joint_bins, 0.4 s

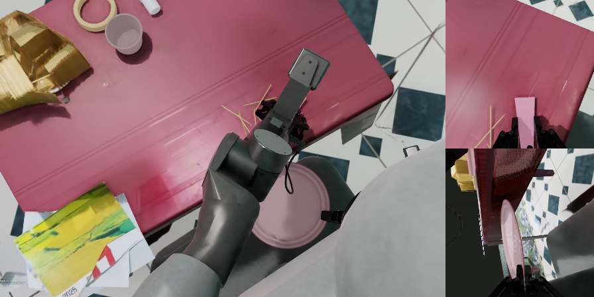R joints -11 10 -40 -9 84 -2 76, 88 -112 -45, 63 71 -31, -23 -21 -95, 2. L joints -12 4 69 -68 -12 36 -1, 276 -150 18, 26 -51 -82, -89 -45 0, 22. Camera 118 89 1017, 16 -10 -98, -54 -84 0

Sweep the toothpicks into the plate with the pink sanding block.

124 131 131 118 125 129 123 0 121 132 126 130 126 126 121 38
